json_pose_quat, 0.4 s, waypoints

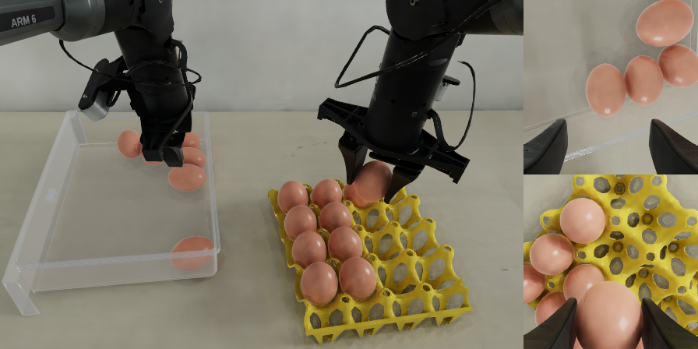R 384 -136 125, 9 3 -100, -60 -80 -8, 42. L 487 113 107, 22 -6 -97, 97 -9 22, 56. Camera 14 3 457, 75 -1 -66, -1 -100 1
{"right": {"position": [0.384, -0.136, 0.125], "rotation": [0.031, -0.947, 0.318, -0.037], "gripper": 0.042}, "left": {"position": [0.487, 0.113, 0.107], "rotation": [0.098, 0.734, 0.669, 0.060], "gripper": 0.056}}

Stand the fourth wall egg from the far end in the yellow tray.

{"right": {"position": [0.401, -0.149, 0.099], "rotation": [0.009, -0.948, 0.318, -0.012], "gripper": 0.036}, "left": {"position": [0.494, 0.115, 0.064], "rotation": [0.081, 0.730, 0.678, 0.026], "gripper": 0.055}}
